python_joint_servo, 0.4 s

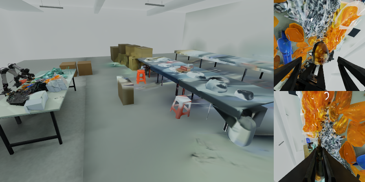R joints 41 99 51 18 38 106, 406 -11 154, 92 -1 -39, -39 -5 -92, 14. L joints -21 85 51 -2 8 -105, 389 52 168, 69 -43 -59, 66 2 75, 88. Camera 1726 -3287 1052, 27 88 -39, 95 -30 0
right.servo_j([0.718, 1.736, 0.892, 0.323, 0.665, 1.851])
right.gripper.move(0.014)
left.servo_j([-0.374, 1.485, 0.884, -0.031, 0.145, -1.832])
left.gripper.move(0.088)

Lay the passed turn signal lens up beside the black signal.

right.gripper.move(0.000)
left.servo_j([-0.395, 1.556, 0.903, 0.029, 0.115, -1.860])
